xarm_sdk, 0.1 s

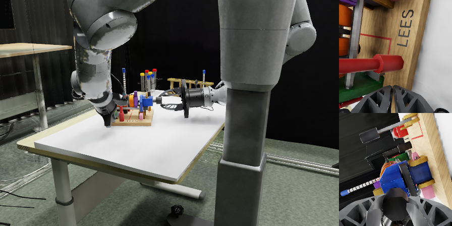R 335 -197 82, 89 46 -8, -24 32 -92, 29. L 475 -69 26, 23 -65 -73, -46 58 -67, 0. Camera -139 736 389, 41 -85 -32, -90 -43 0
right.set_servo_cartesian([334.7, -196.9, 81.9, -94.8, 23.0, -64.7])
right.set_gripper_position(312)
left.set_servo_cartesian([475.0, -69.2, 26.1, -137.3, -9.4, -150.2])
left.set_gripper_position(0)

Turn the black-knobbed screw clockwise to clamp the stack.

right.set_servo_cartesian([334.1, -196.2, 80.0, -94.8, 23.0, -64.6])
right.set_gripper_position(443)
left.set_servo_cartesian([473.0, -67.8, 22.9, -138.0, -9.5, -150.2])
